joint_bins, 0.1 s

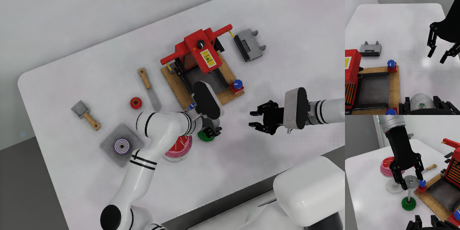R joints 33 65 -155 -126 21 32 45, 282 -71 162, 38 55 -74, 82 -57 0, 24. L joints -46 -94 -66 -84 -76 76 -137, 331 33 152, 1 -50 -86, -100 -1 -1, 51. Camera 124 261 1420, 21 -10 -97, -44 -90 0

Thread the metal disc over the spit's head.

128 128 128 128 128 128 128 102 128 128 128 128 128 128 128 172
